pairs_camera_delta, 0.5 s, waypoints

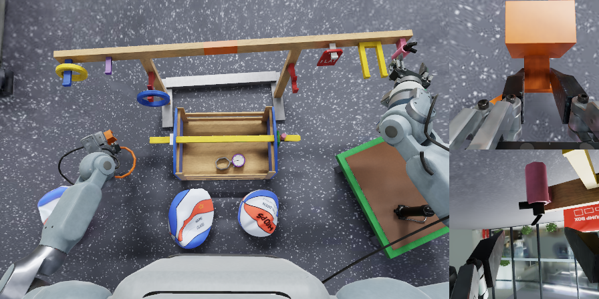R 512 -245 829, 42 -67 61, -88 -46 10, 60. L -436 -13 1171, -21 -23 95, 89 -45 9, 24. Camera 1213, -1 -24 -97

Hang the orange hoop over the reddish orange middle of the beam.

R: position x=-5 y=+130 z=+31 rotation rx=+11.7 ry=+5.4 rz=+8.9 grip=+5 | L: position x=+93 y=-80 z=-165 rotation rx=+3.3 ry=+7.4 rz=+8.9 grip=-12
